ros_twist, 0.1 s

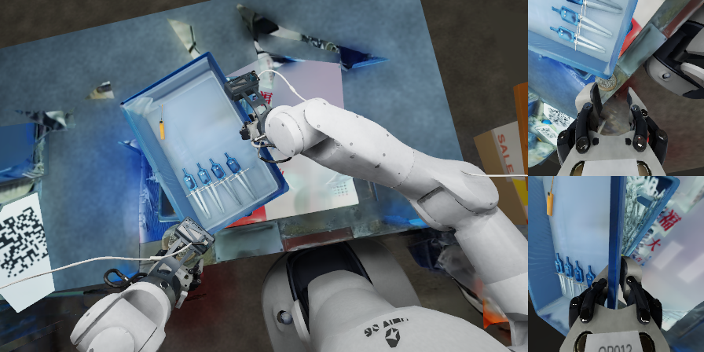R 575 113 191, 41 41 -81, 23 -91 -35, 7. L 327 315 262, 28 -18 -94, -84 -53 -14, 45. Camera 347 83 896, 14 4 -99, -32 -94 -9

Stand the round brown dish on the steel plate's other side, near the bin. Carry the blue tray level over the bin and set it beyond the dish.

right_twist: {linear: {x: 0.000, y: 0.000, z: 0.000}, angular: {x: 0.00, y: 0.00, z: 0.00}}
right_gripper: {position: 0.000}
left_twist: {linear: {x: 0.063, y: -0.228, z: 0.002}, angular: {x: 0.48, y: -0.41, z: -0.72}}
left_gripper: {position: 0.045}
